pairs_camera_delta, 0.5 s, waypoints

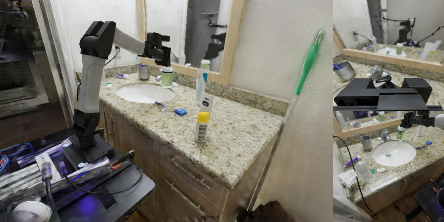R 5 -273 995, 47 -14 87, 87 24 -43, 22. Camera 374, 2 -89 -45

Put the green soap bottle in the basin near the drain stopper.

position x=-59 y=+19 z=+3 rotation rx=+0.7 ry=+2.1 rz=+1.2 grip=-22
